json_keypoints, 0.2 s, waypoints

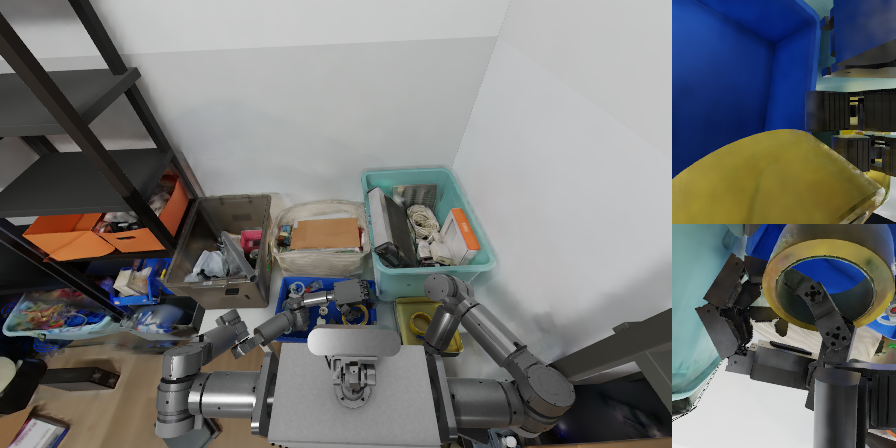R 298 -30 151, 99 -6 -12, -8 -99 -15, 122, tips -60 -30 152, -102 -169 146, -79 -190 142, -6 -90 64. L 369 -64 133, -21 -30 -93, 54 -83 15, 3, tips -57 96 113, -57 115 114, -23 104 97, -11 105 33. Camera -111 8 1214, 66 5 -75, 3 -100 -3
{"right": {"points": [178.8, -23.1, 165.3, 303.2, 39.6, 162.2, 292.2, -100.2, 140.5], "thumb": [-60.5, -30.3, 151.6], "index": [-102.4, -169.0, 146.0], "middle": [-78.6, -190.2, 142.3], "ring": [-5.6, -90.0, 63.7]}, "left": {"points": [394.0, -28.3, 245.1, 375.1, -74.1, 135.1, 362.6, -54.8, 131.7], "thumb": [-56.9, 95.6, 113.5], "index": [-56.8, 115.2, 113.8], "middle": [-23.0, 104.0, 97.5], "ring": [-11.1, 104.9, 32.5]}}

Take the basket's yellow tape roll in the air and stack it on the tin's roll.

{"right": {"points": [181.9, -23.5, 165.1, 306.4, 40.3, 162.6, 295.5, -101.5, 140.3], "thumb": [-60.1, -30.8, 151.4], "index": [-102.3, -168.8, 146.0], "middle": [-78.2, -189.6, 142.4], "ring": [-5.6, -90.1, 63.9]}, "left": {"points": [394.0, -28.3, 244.9, 374.3, -72.7, 134.8, 363.5, -56.1, 131.8], "thumb": [-56.9, 95.7, 113.7], "index": [-56.8, 115.3, 113.8], "middle": [-23.0, 104.1, 97.6], "ring": [-11.1, 104.9, 32.3]}}
